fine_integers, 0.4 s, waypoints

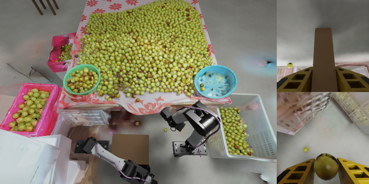R 178 -279 320, 24 -45 -86, -68 -71 18, 33. L -71 -23 74, 62 -1 -79, 2 100 0, 28. Camera -137 6 1364, 48 1 -88, 2 -100 -1
17787,-27929,31974,25587,-9619,5695,3255,-7090,-2283,7373,237,24773,-77,2804

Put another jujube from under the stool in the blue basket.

19773,-40793,46295,19595,-14330,3551,2894,-7063,-2256,7375,240,24768,-80,1732
